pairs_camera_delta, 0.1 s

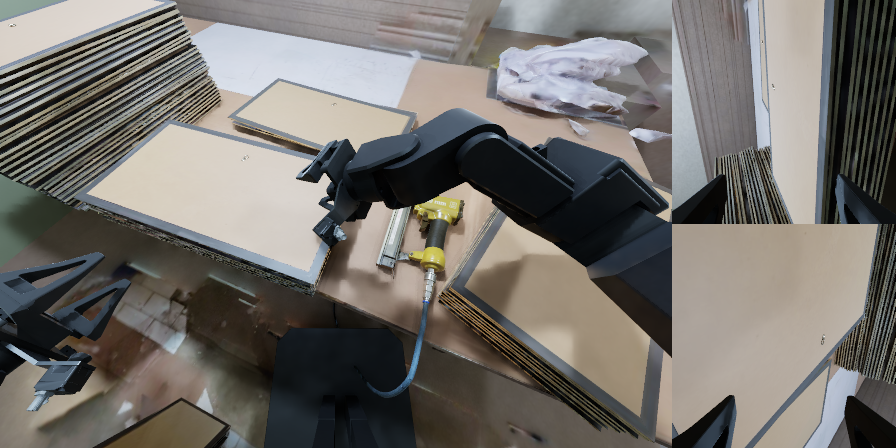R -37 -60 362, -74 1 68, -54 -62 -58, 60. L -321 71 295, 39 -60 70, -12 72 68, 62. Base. Camera 481, 0 -51 -86

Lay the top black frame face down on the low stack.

R: position x=+0 y=+0 z=+0 rotation rx=+0.1 ry=+0.1 rz=+0.1 grip=-1 | L: position x=+0 y=+0 z=+0 rotation rx=+0.1 ry=+0.1 rz=+0.0 | base forward=+10 left=+0 turn_left=+1.1
